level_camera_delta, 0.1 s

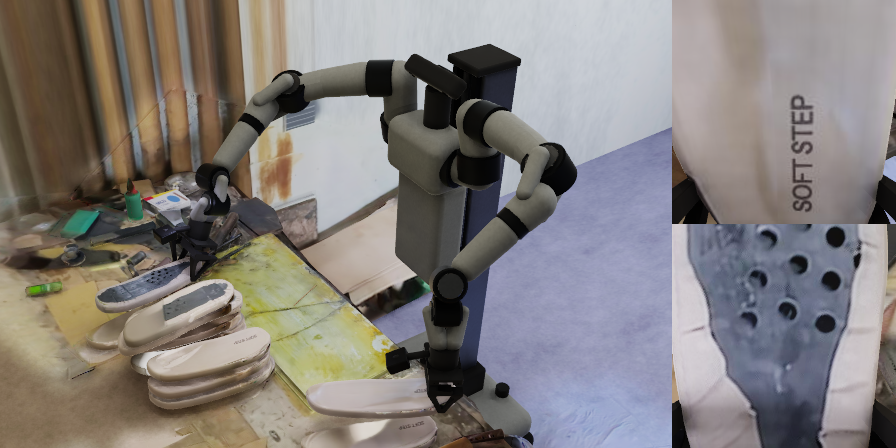R -361 1154 1494, -34 90 -29, -64 1 77, 76. L 204 1148 1086, -1 100 0, -1 0 100, 73. Base. Camera 1250, 0 56 83, 100 0 0

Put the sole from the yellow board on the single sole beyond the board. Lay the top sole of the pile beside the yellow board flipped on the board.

R497510490501499498459 L500500500500500500459 B500500500
